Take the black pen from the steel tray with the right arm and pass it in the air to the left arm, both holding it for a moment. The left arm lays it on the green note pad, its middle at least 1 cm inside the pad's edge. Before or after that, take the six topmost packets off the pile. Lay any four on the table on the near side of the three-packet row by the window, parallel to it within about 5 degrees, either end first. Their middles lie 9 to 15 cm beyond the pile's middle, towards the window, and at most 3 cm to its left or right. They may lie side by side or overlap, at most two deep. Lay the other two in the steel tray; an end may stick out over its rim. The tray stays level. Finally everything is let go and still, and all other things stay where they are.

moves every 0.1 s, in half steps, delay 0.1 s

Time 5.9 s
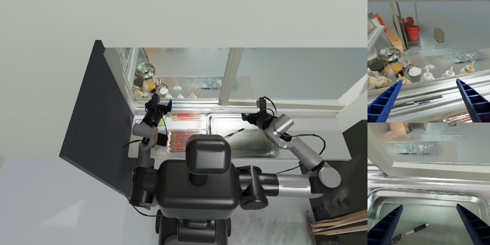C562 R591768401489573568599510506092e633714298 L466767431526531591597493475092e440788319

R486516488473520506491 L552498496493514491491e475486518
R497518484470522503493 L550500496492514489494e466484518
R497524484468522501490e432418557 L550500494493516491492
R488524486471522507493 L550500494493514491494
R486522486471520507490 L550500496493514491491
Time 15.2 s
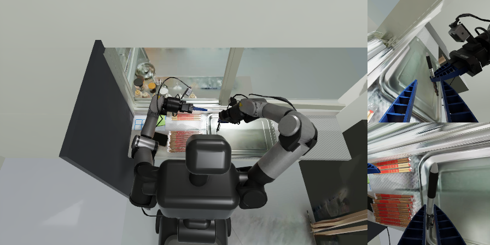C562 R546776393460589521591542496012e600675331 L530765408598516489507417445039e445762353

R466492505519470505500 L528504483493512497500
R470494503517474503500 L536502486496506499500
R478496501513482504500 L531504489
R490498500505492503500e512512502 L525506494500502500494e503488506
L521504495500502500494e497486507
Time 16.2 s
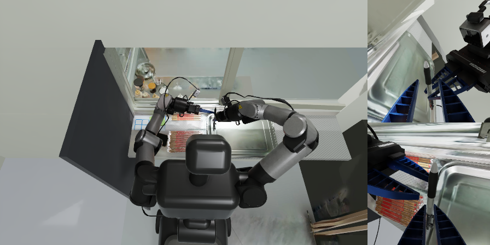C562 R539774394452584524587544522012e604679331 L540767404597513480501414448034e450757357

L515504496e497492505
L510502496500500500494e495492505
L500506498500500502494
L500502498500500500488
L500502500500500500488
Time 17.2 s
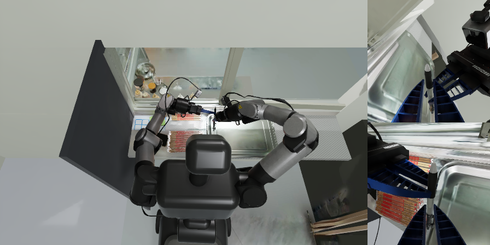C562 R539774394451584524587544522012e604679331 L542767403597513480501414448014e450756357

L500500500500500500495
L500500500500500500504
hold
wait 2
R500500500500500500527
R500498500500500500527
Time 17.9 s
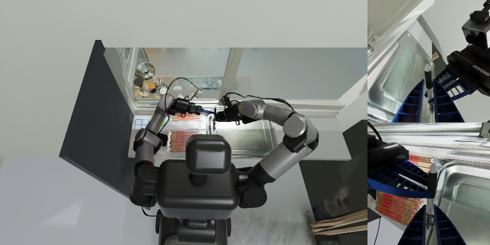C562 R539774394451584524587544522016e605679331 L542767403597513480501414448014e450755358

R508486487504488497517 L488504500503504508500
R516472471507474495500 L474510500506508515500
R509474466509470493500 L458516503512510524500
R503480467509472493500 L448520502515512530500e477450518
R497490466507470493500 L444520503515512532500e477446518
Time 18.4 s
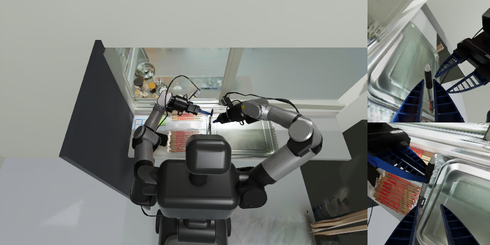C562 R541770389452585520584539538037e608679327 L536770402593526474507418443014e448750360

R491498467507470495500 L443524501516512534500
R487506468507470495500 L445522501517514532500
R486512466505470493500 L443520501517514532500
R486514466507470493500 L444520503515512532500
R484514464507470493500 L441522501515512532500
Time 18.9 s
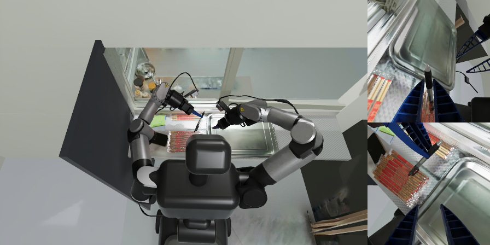C562 R539771381452587513572530562037e609679327 L521775402578555470521431431014e445737363

R479514467507470493500 L441522501516514534500
R477514471507470493500 L443520499516514534500e496442503
R472514474507470493500 L441520501516514534500
R468516475507470493500 L439520502515514532500
R462516478507470493500 L440520504515514532500
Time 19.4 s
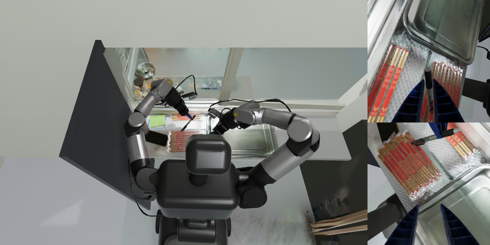C562 R533774375455589507555521581037e605678329 L507781402554578470530449419014e443724364

R460516480507470491500 L438520504515514532500
R455518483507470491494 L434520506515514532500
R451518486507470493494 L433520509515514532500
R448518490507470493488 L431518511515514530500
R442518491507470493488 L427518514515516530500
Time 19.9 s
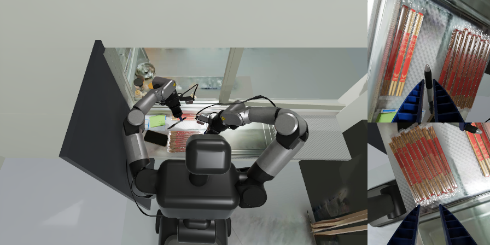C562 R522778371460592502532512594030e594676337 L491786403526594477530469410014e442717363

R465510494503482495488 L455510509509508519500e503470495
R465510495503482495488 L457510509507508517500e505468495
R453516497505476495490e458514531 L436514516512512526500
R463512494505482495495e470514525 L450512514509508519500
R465512494503484495500 L456510513509510517500
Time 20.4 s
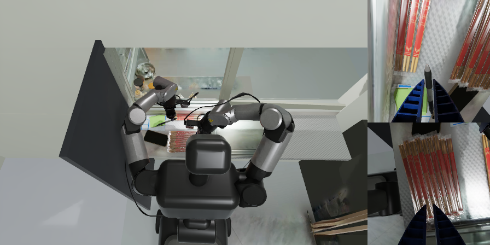C562 R511781370464593500514506599010e583677344 L477790406504599484526483405014e441711362

R459512494503480495500 L446512517511510520500
R461512494503480495500 L448510514509510519500
R479508495502488498500 L471506509504506510500
R483506497502492498500 L477504508503504508500e502488498
R484508499504490497500 L471506509506504509500e499486496
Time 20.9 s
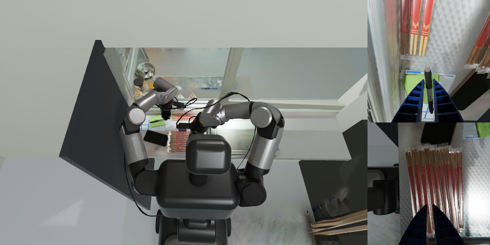C562 R503783370466594498502503600010e575679348 L466792409490599491520493402014e440710362

R481506497504490497500e490518516 L473506506506504509500
R485504496502492498500e496520515 L477504508503504508500
R485504494500494498500 L481502507503504506500
R489506498500494498500 L483502507503502506500
R491504497500494498500 L485504504503502506500
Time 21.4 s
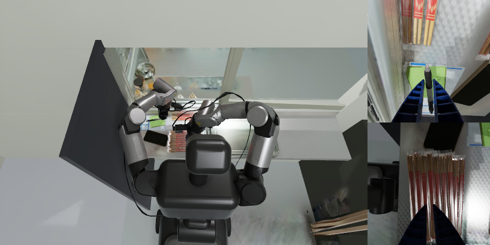C562 R499785370468595498495501600010e573682350 L461793410484598494517497401014e440708361

R491504497500494498500 L485504504503502506500
R489504496502494498500e498516511 L486504504503502506500
R493504495e504516510 L488502504
R495502495 L494500503
L496500503
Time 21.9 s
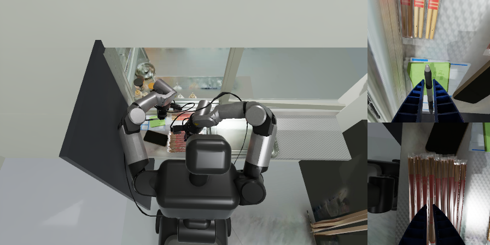C562 R497785369470595498492500600010e571684352 L458794411480598496515499401014e440708361

hold
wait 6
R500510498 L504504499
R500518498 L508508501
R502528498 L514516500
R504536497 L518520497
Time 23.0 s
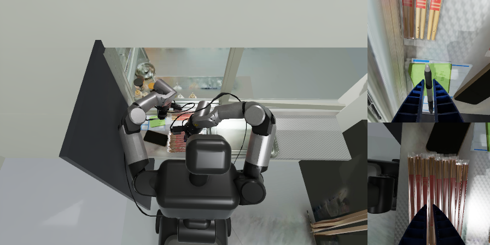C562 R497787369470595498491500600010e571686352 L459795412480598497515500401014e440708361

R504530497e506526513 L510516496
R502520498e510526513 L502512498
R497514496 L500508498500500500520
R500512498 L502504498500500500520
R500508500500502500507 L502500498500500500518
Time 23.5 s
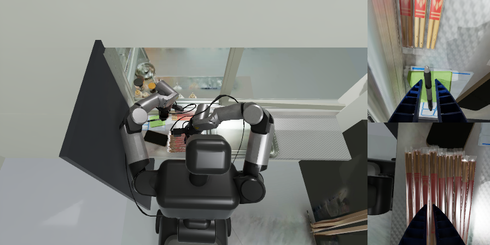C562 R497793369470595497491500600010e571690355 L461798412480598497515500401027e442709362

R502506502498502500508 L500496498500500500507e494506501
R504506501498500500513e511518508 L504486497500500500523e494500499
R504506501498500498509e511520508 L509478493498500498520
R504506499498502498505 L511474492498500500510
R504506499 L511472494
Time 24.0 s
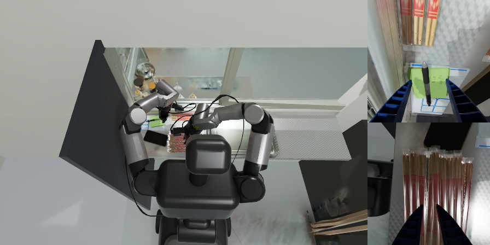C562 R496793370469595497491500600023e572692356 L461794411479598497515500401058e441709362

R504496497 L511472494
R506486497 L513472492
R504484497500500500512e514504500 L509478494
R500488498500500500512e512508502 L507484495
R499494494498500500506 L505486495
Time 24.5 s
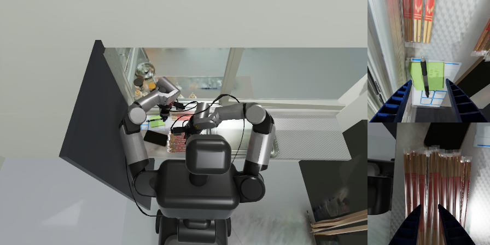C562 R497791370470595497491500600032e574692356 L463788410479598497515500401058e441706361

R499494496 L507486495
R500494498 L508490497
L506496497
L504500497
L504500497
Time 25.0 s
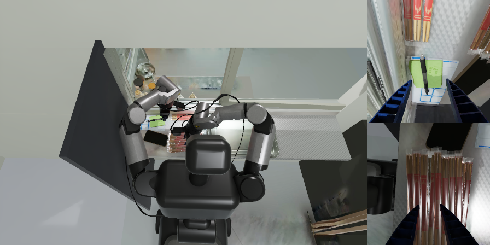C562 R497790369470595497491500600035e574693356 L463786410479598497515500401058e441704360

L504500497
L504500497
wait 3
R500504490
R501508482
R500510478
R500508478
R500508488
R500510498
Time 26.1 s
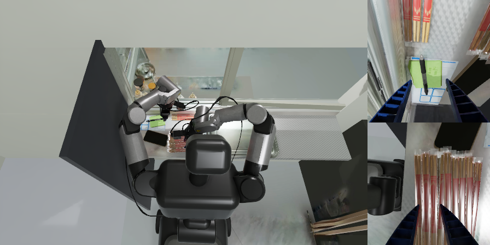C562 R497792365470595497491501600035e574692355 L463786409479598497515500401058e441704360

R498514500e505520507
R500516500e506522509
R499512496
R500508498
R498506500500500500495
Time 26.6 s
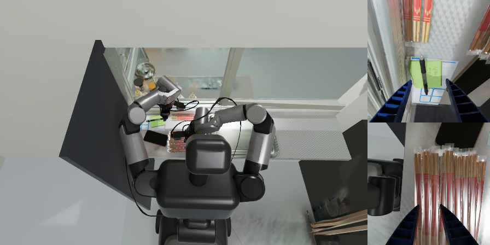C562 R497794365470595497491500600035e574694356 L463786409479598497515500401058e441704360

R500506500500500500495
R500504500500500500490
R500502500500500500490
R500502500500500500490
R500502500500500500490
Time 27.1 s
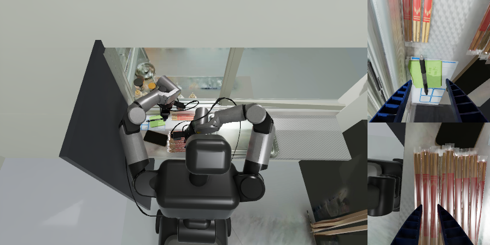C562 R497795365470595497491500600025e574695357 L463786409479598497515500401058e441704360

R500502500500500500495
R500502498500500500495
R500494498500500500495
R500486498500500500505
R500460500e515494496
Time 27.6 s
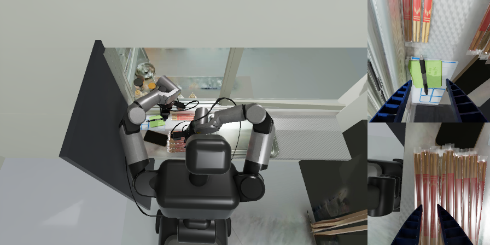C562 R497794364470595497492500600025e574694356 L464786409479598497515500401058e442704360

R498438502e519486491
R496458501
R497484505
R500496502
hold
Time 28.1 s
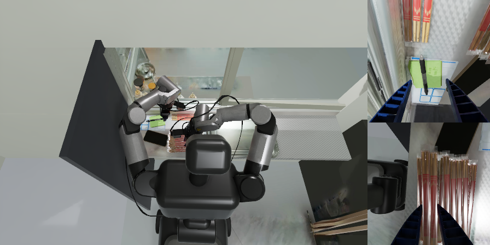C562 R497786364470595497492500600025e578693355 L464786409479598497515500401058e442704360

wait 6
R525492506
R552484510
R567488512 L505498495
R571496511498504500500 L511494490
R573500511 L513490490502502498500
R547502505 L507492495
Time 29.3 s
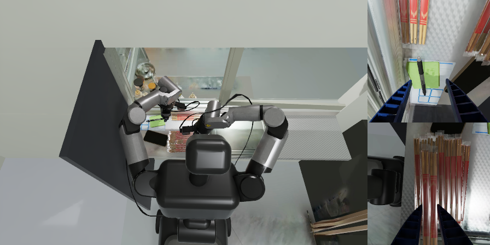C562 R511783367469595498492500600025e590692351 L465786408479598496515499401058e442704360

R545504505500504500500 L511492492
R560504509 L518490485
R573506513498504500500 L521488482500502498500
R548506507 L513490490
R548506507498506498500 L513492490
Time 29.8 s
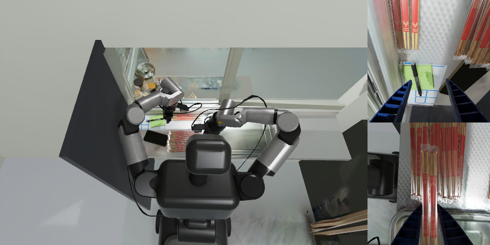C562 R525783370469595498494500600025e602693345 L469784404480598497514499401058e441702359

R562504506 L516492485502500498500
R575506510500506500500 L519490481e499480492
R547506505 L513492490e501484494
R547506505 L511496490
R560506509498502500500 L516498485502502498500
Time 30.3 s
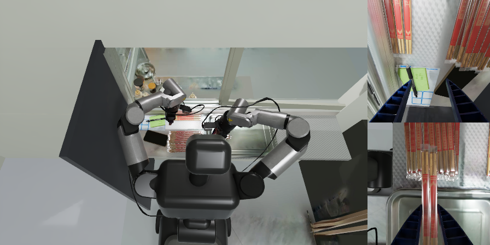C562 R539784372469595500497499600025e611695338 L473782400482598497514500401058e441699358

R573506513498506500500 L521496480
R548506509 L513494490
R548508509498506498500 L515496490500502498505
R562510508 L520498483502500498505
R573512511500506500500 L523498480
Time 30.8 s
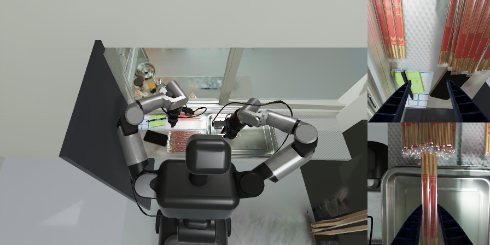C562 R553785375469595500499500600025e617696331 L477782396483598497513499401062e441697358

R569520511500506500500 L523500478500502498500
R566530510 L525502478499504496500
R558530507 L523502480
R552538506 L523502480502502498506
R550548508 L526504476502502498506
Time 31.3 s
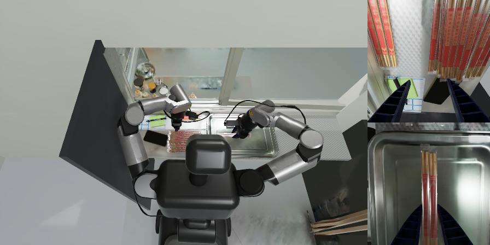C562 R569790378470595501500499600025e622699326 L483782390485599497511499401064e442696357

R543546505498504500500 L523504478
R522532500 L525504478502502498500
R508524499 L530506473501504496500
R502516498 L530508471501504496506
R502510498 L526508474502502498506
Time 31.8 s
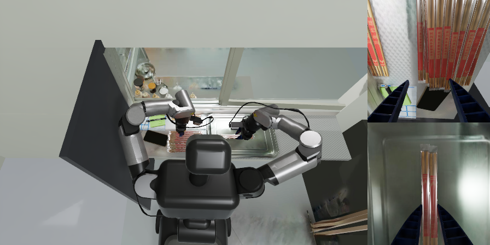C562 R576798379469595501502500600025e623702325 L489784383487599498510500400070e444695357

R500506500500500500517 L523508480
R500504498500500500517 L520508485
R502502498498500500511 L515508490
R502500498 L511508494
R500482500 L509508494e501510504
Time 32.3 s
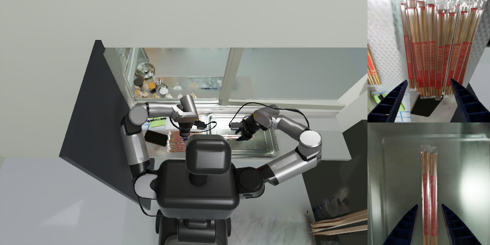C562 R576798379469595501502500600040e623702325 L494786378487599499509500400074e446695358

R498462498 L507510495e499512506
R503452504 L505508495
R507456503 L504506497
R507464503 L502504500
R505470503 L502504500
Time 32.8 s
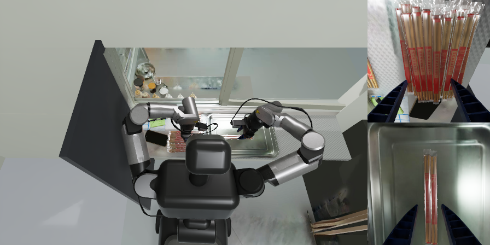C562 R577790379469595500502501600040e624700323 L496788377487599499509500400074e447697359

R505476503
R503480504
R502482502 L502502502
R502484502
R502484502 L500502500
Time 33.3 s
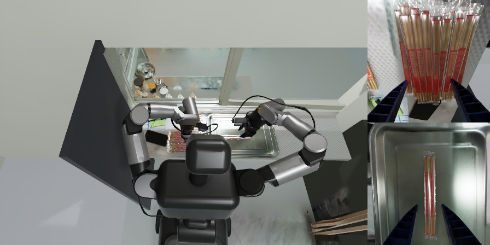C562 R578785379469595500502501600040e624699322 L496788377487599499509500400074e447697359

R502484502 L500502500
R502488502
R500494502
R498496500
hold
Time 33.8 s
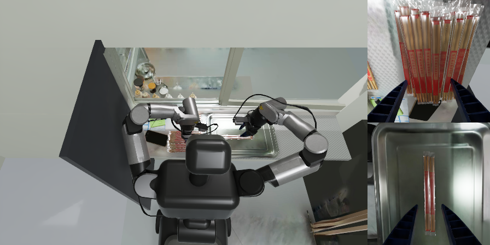C562 R578783379469595500502501600040e624698321 L496789377488599499509500400074e447697359

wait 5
L500506500
L500512502500502498500
L500510500
L500510500
L500512502
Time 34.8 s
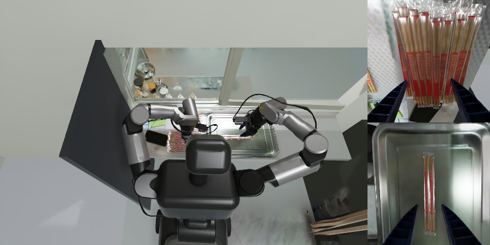C562 R578783379469595500502501600040e624698321 L496791377488599499508500400074e447698359

L498510502
L498510500
L500512502
L500510500
L500508500
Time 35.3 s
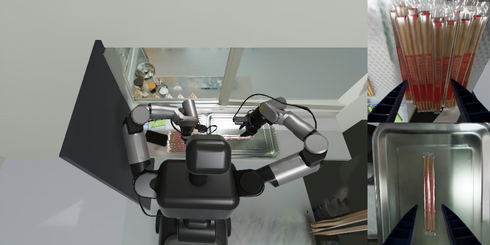C562 R578783379469595500502501600040e624698321 L496794377488599499508500400074e447699360

L500508500
L500508500
L500508500
L500500500
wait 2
L500496500
L500494500
L500496500
L500496500500500500495
L500496500500500500495
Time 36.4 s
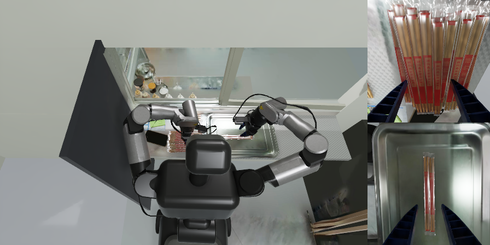C562 R578783379469595500502501600040e624698321 L496795377488599499508500400073e448700360

L500496502500500500490
L500496502500500500490
L500498502500500500490
L500498500500500500490
L500500500500500500490
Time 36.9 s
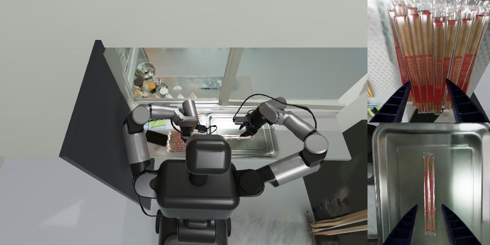C562 R578783379469595500502501600040e624698321 L496794377488599499508500400057e448700360

L500500500500500500490
L500500500500500500490
L500500500500500500490
L500500500500500500495
L500500500500500500495
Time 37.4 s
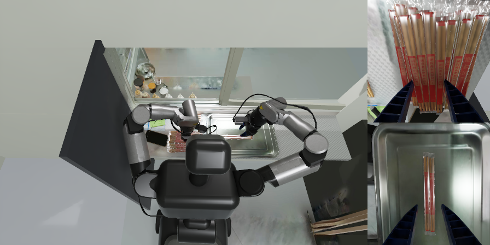C562 R578783379469595500502501600040e624698321 L496794377488599499508500400050e447700360

L500494500500500500495
L500486500500500500505
L500470500
L500460502
L502474502
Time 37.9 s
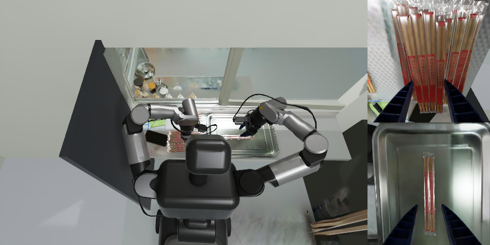C562 R578783379469595500502501600040e624698321 L496790377488599499508500400050e447698359

L502492502
hold
hold
L499500520500502500500
L498500539500504500500
L499504557500506500500
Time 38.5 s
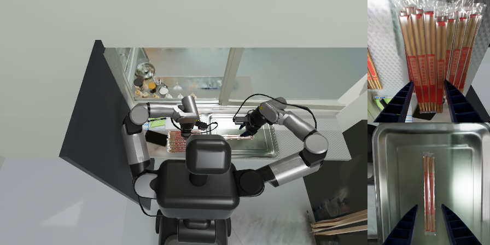C562 R578783379469595500502501600040e624698321 L496787380488599499507500400050e447697359

L499506567500508500500
L497504547
L495506547500504500500
L496508561500508502500
L497506543
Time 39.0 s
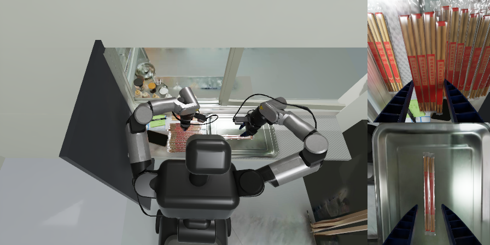C562 R578783379469595500502501600040e624698321 L496788394489599500500500400050e451702361

L498518529500502500500
L497530533
L496548525e521524507
L498558512e517526507
L496544503
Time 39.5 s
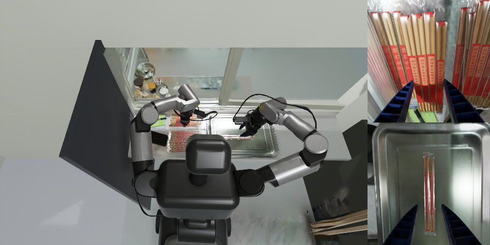C562 R578783379469595500502501600040e624698321 L496795402489599501498500400050e455707363

L496528501
L498516502
L498510500
L500504500500500502514
L498504500500500502511
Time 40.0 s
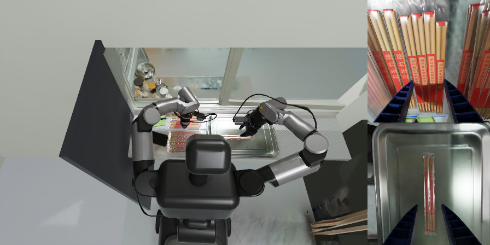C562 R578783379469595500502501600040e624698321 L496800403489599500498500400052e456710363

L498500500500502500505
L498498502
L498480500
L500464500
L502428489
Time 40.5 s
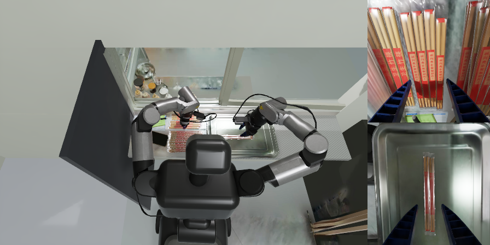C562 R578783379469595500502501600040e624698321 L495798403488599500498500400060e456708363

L502402475
L504432485
L504480497
hold
hold
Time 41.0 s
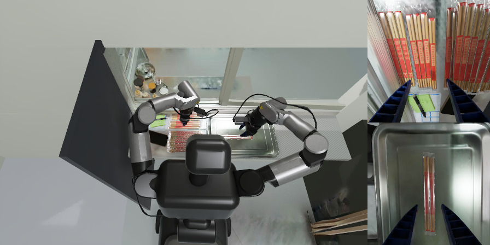C562 R578783379469595500502501600041e624698321 L495784400489599501497500400060e453701361

hold
hold
hold
hold
hold
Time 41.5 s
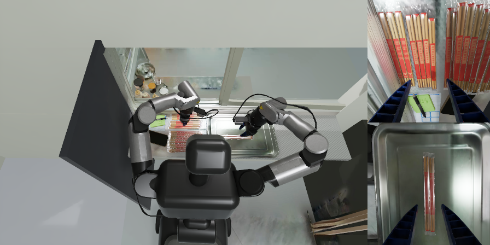C562 R578783379469595500502501600041e624698321 L495784400489599501497500400060e453701361

hold
hold
hold
hold
hold
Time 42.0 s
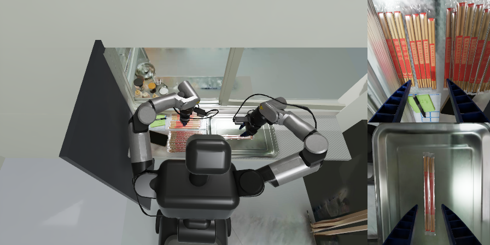C562 R578783379469595500502501600041e624698321 L495784400489599501497500400060e454701361

done
